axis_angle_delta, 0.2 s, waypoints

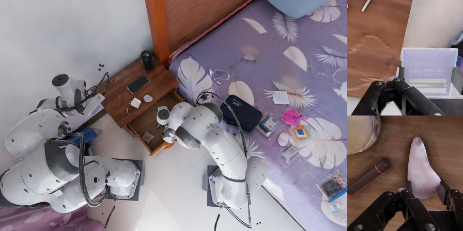R 379 115 -152, 13 8 -99, -78 62 -5, 44. L 354 518 165, 1 2 -100, -84 54 0, 70. Camera 10 18 1163, 31 1 -95, 7 -100 1

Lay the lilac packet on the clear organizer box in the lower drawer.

right position: -0.8 0.2 -0.6; rotation: 0.79 0.09 -0.60 1.8; gripper: 6.7
left position: -0.5 -0.4 0.4; rotation: -0.83 0.53 -0.18 1.2; gripper: 3.0
